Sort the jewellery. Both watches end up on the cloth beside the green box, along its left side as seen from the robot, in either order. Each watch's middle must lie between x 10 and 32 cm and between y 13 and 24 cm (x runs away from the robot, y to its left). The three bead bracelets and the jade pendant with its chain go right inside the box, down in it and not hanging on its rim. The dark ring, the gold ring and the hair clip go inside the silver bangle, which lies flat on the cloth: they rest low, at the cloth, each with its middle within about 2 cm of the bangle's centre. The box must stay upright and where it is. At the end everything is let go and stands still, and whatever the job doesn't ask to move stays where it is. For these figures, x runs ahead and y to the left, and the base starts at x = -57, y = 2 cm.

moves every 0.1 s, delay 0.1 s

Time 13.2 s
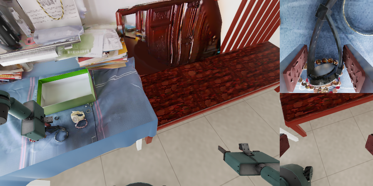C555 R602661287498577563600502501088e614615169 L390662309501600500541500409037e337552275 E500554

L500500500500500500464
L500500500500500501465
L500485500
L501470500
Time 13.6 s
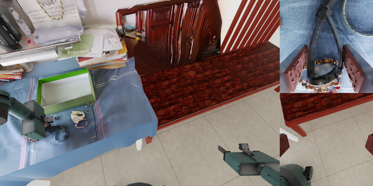C555 R602661287498577563600502501088e614615169 L390661309500600500541500409036e337551274 E500554

L489461511
L476458520
L473457523
L473457523
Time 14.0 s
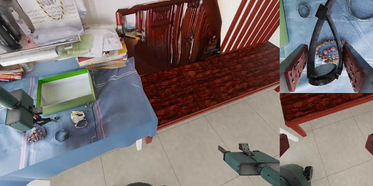C555 R602661287498577563600502501088e614615169 L383645314499600500540500408036e335544269 E500554

L485475513
L497493503
hold
hold
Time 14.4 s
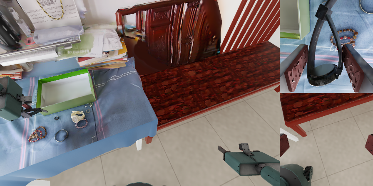C555 R602661287498577563600502501088e614615169 L378636319500600501541501409036e333541266 E500554

hold
L498500503500498500490e501500502
L493500511501494501490e502503504
L487500521502487502490e503507506
L481501528503481503490e503510508
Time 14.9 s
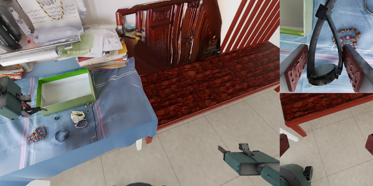C555 R602661287498577563600502502088e614615169 L375636323499600502551502414036e334542267 E500554

L477501533503477502490e504513509
L474500535503473501490e504517510
L472501534503470501490e505520510
L471504530503468500490e505522509
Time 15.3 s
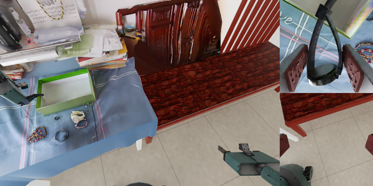C555 R602661287498577563600502501088e614615169 L363636339494600506582508443036e335549271 E500554

L471507525502466498490e505523508
L471510519501466497490e505524507
L473513511500467496490e505525505
L475516504498469496490e504524503
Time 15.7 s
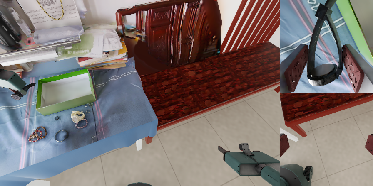C554 R602661287498577563600502501088e614615169 L352638347495600506599506486036e337557273 E500554

L478517499497472496490e504522503
L483516497497477496490e503518501
L487513495498483497490e502514500
L493508496499490499490e501508499
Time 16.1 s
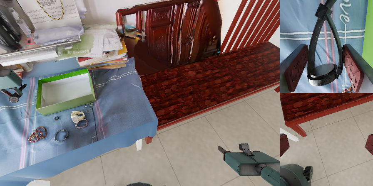C554 R602661287498577563600502501088e614615169 L342644348499600502597500526036e339566274 E500554

L497503498499497500490e501503501
hold
hold
hold
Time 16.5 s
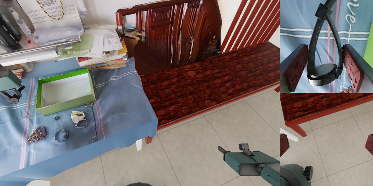C554 R602661287498577563600502501088e614615169 L341646347500600501595500531036e339568274 E500554

hold
L500517501e503507502
L501548502e508521505
L501554499e509524504
L501528496e504512501
L500506498
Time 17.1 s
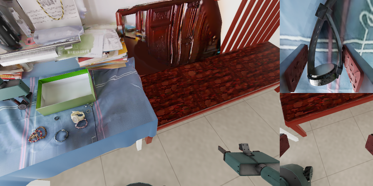C554 R602661287498577563600502501088e614615169 L341662347500600500595500531036e341574275 E500554

hold
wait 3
L500500500500500500540
L500500500500500500540
L500500500500500500537
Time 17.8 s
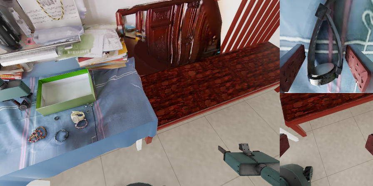C554 R602661287498577563600502501088e614615169 L341662347500600500595500531053e342575275 E500554

L500500499500500500518
hold
hold
hold
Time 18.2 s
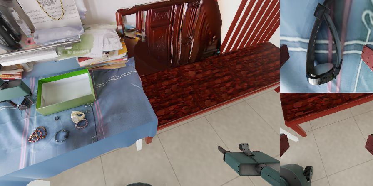C554 R602661287498577563600502501088e614615169 L341662347500600500595500531081e341574275 E500554

hold
L500485500
L500470500
L500469501
L499473501
L514467497
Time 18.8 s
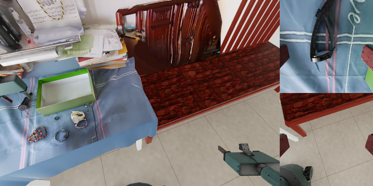C554 R602661287498577563600502501088e614615169 L342652347500600500595500530081e340570275 E500554

L529459493
L533457492
L533457492
L518475496
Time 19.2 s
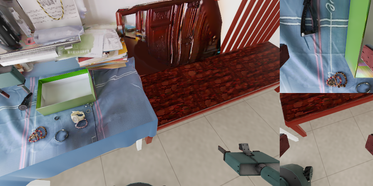C554 R602661287498577563600502501088e614615169 L354635344500600500595500531081e338565273 E500554

L503494500
hold
hold
L510502503501501500500e502499503
L537507509502506501500e509495513
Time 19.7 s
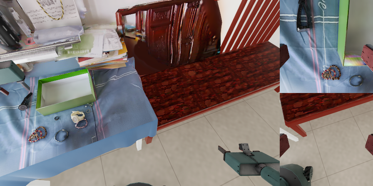C554 R602661287498577563600502501088e614615169 L358630344500600501595500530081e338563274 E500554

L570513511503511501500e519490524
L594518504503514501500e527485531
L602523488502516501500e532481534
L594526470500516500500e534479531
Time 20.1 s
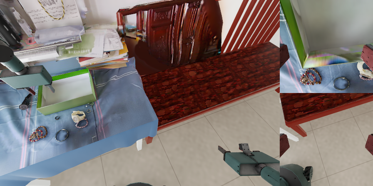C554 R602661287498577563600502501088e614615169 L389637345499600505599501515081e346559284 E500554

L576526458497513499500e532480526
L553521458496509499500e527483519
L528512472497505500500e517489511
L510504489e507496504
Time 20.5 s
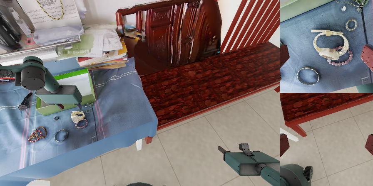C555 R602661287498577563600502501088e614615169 L419647329501600501600499498081e358551293 E500554

L502500498
hold
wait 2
L499506500
L499511500500501500500
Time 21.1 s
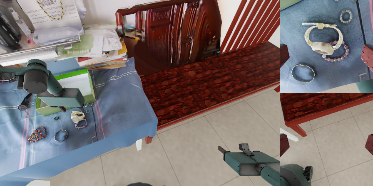C555 R602661287498577563600502501088e614615169 L420648327501600500600499497081e360551295 E500554

L500512500
L500511500
L499510500500501500500
L499508500
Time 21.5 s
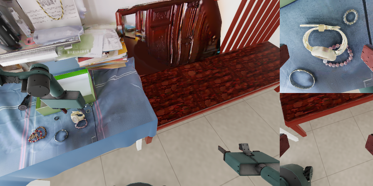C555 R602661287498577563600502501088e614615169 L420653328501600500600499496081e360553295 E500554

L500506500
L500506500
L500506500
L500506500500501500500
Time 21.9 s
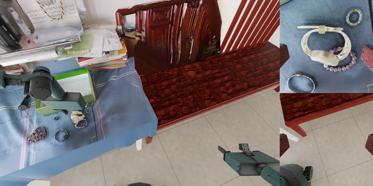C555 R602661287498577563600502501088e614615169 L419656328501600500600499496081e361554295 E500554

L500506500
L500505499
L500504499
L500504500
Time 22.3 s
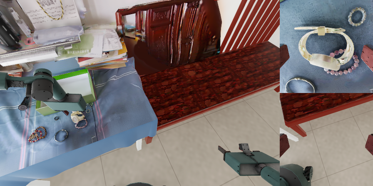C555 R602661287498577563600502501088e614615169 L419658328501600500600499495081e361556295 E500554

L500504500
L500504500
L499504500500501500500
L499504500
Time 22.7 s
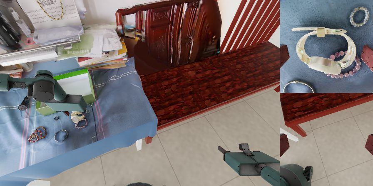C555 R602661287498577563600502501088e614615169 L419660328501600500600499495081e361557295 E500554

L500504500
L500504500
L500504499
L500504499
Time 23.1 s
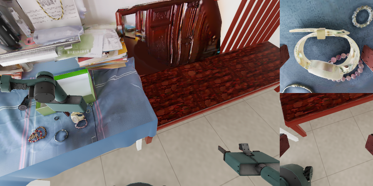C555 R602661287498577563600502501088e614615169 L419661328501600501600499495081e361557295 E500554

L500502500
hold
hold
hold
L500501500500501500460
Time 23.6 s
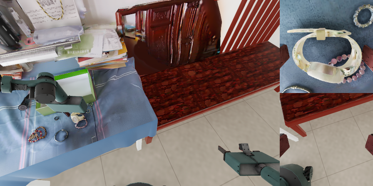C555 R602661287498577563600502501088e614615169 L419662328501600501600499494081e361558296 E500554

L500500500500501500460
L500500500500500501460
L500500500500500500460
L500500500500500500460
